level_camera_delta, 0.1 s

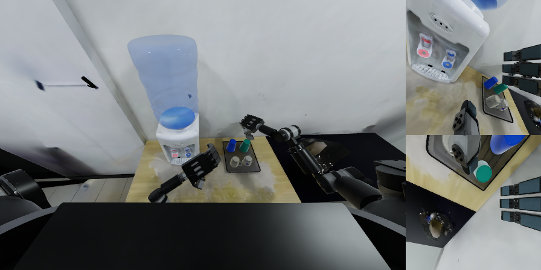R 389 669 595, 62 78 -12, -22 2 -98, 84, tips -109 -52 139, -138 -148 139, -112 -167 138, -88 -186 129. L 13 628 322, -13 78 61, 35 -54 76, 99, tips -112 49 141, -148 160 136, -123 181 134, -96 199 126. Base. Camera 891, 1 75 66, 100 -1 0

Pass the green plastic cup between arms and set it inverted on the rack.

done
